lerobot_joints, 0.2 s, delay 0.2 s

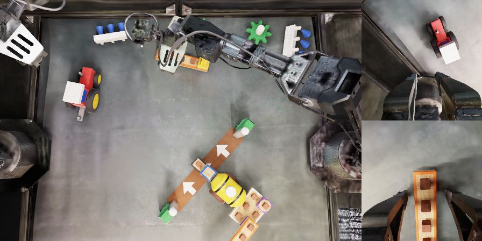R joints -32 43 -23 5 57 -18, 294 34 14, 5 24 -97, 96 -27 -2, 52. L joints 55 -18 16 0 91 -2, 214 322 241, 1 -1 -100, -57 -82 1, 27. Camera -6 -8 861, 12 1 -99, 0 -100 -1
{"right_j1.pos": -31.9, "right_j2.pos": 42.7, "right_j3.pos": -23.3, "right_j4.pos": 5.1, "right_j5.pos": 56.7, "right_j6.pos": -17.5, "right_grip.pos": 80, "left_j1.pos": 54.7, "left_j2.pos": -18.4, "left_j3.pos": 15.7, "left_j4.pos": 0.0, "left_j5.pos": 90.9, "left_j6.pos": -2.3, "left_grip.pos": 41}

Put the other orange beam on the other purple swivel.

{"right_j1.pos": -31.1, "right_j2.pos": 41.9, "right_j3.pos": -23.8, "right_j4.pos": 5.1, "right_j5.pos": 56.1, "right_j6.pos": -17.4, "right_grip.pos": 0, "left_j1.pos": 54.8, "left_j2.pos": -18.0, "left_j3.pos": 15.9, "left_j4.pos": 0.0, "left_j5.pos": 90.7, "left_j6.pos": -2.3, "left_grip.pos": 42}
